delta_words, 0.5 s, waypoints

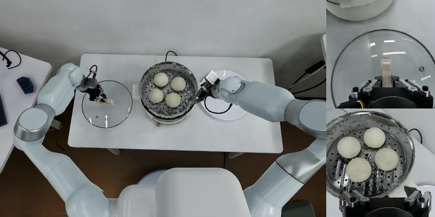R 149 1097 452, -36 88 32, 67 0 75, 90. L -321 1241 464, 30 95 -5, -19 0 -98, 20. Camera 1345, -1 95 32, 100 1 0

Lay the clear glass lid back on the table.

R left 74 down 11 away 3 ccw 12 tipleft 1 open 1 L right 9 down 44 near 2 tipaway 0 open 35
